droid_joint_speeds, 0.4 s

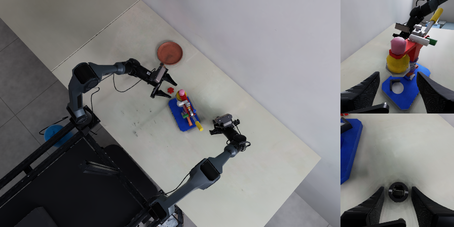R joints -4 143 -101 56 55 -107, 519 -193 15, 26 66 -71, 93 -36 0, 47. L joints -6 115 -63 86 -55 -49, 415 71 157, 35 -86 -37, -93 -37 0, 66. Camera 105 -255 1337, 18 20 -96, 73 -68 0

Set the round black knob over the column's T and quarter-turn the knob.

[0.00, 0.00, 0.00, 0.00, -0.01, -0.01, 1.00, 0.00, 0.00, 0.00, 0.00, 0.00, 0.00, 0.34]
